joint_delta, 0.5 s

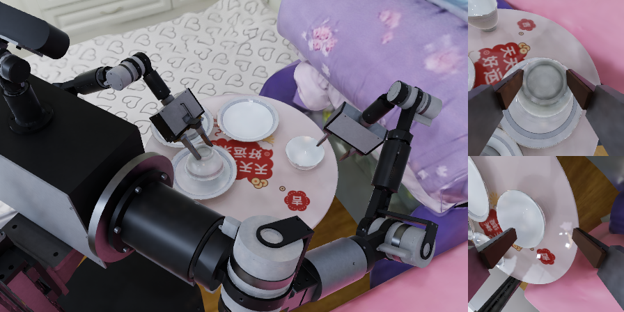R joints 157 -64 -116 -61 64 116 14, 578 -381 100, -4 38 -93, 10 -92 -38, 74. L joints -124 -97 156 -105 -44 79 2, 371 -69 120, -9 -70 -71, -99 0 12, 52. Camera -252 -548 1059, 54 32 -78, 52 -85 0

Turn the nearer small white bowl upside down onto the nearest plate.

R500500500500500500500501 L496498527480535541539459
